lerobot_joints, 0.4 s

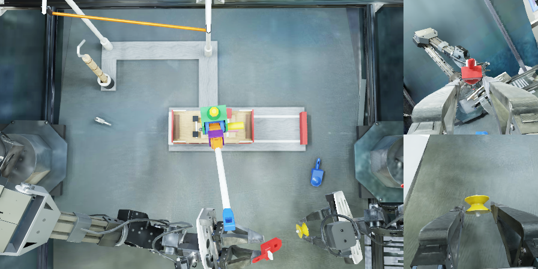R joints 53 -17 72 75 -28 -41, -164 -232 63, -24 71 -66, 97 23 -10, 32. L joints -25 29 20 -24 -73 46, -163 -96 229, -1 -94 35, -88 -16 -46, 25. Camera -3 4 857, 8 2 -100, 1 -100 -2
{"right_j1.pos": 53.3, "right_j2.pos": -17.0, "right_j3.pos": 71.5, "right_j4.pos": 75.4, "right_j5.pos": -27.7, "right_j6.pos": -41.1, "right_grip.pos": 55, "left_j1.pos": -24.6, "left_j2.pos": 29.1, "left_j3.pos": 19.9, "left_j4.pos": -24.5, "left_j5.pos": -73.1, "left_j6.pos": 45.7, "left_grip.pos": 44}

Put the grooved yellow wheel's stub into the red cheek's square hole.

{"right_j1.pos": 53.5, "right_j2.pos": -25.9, "right_j3.pos": 68.1, "right_j4.pos": 86.8, "right_j5.pos": -29.6, "right_j6.pos": -22.2, "right_grip.pos": 0, "left_j1.pos": -24.6, "left_j2.pos": 29.1, "left_j3.pos": 19.9, "left_j4.pos": -24.4, "left_j5.pos": -73.1, "left_j6.pos": 45.7, "left_grip.pos": 0}
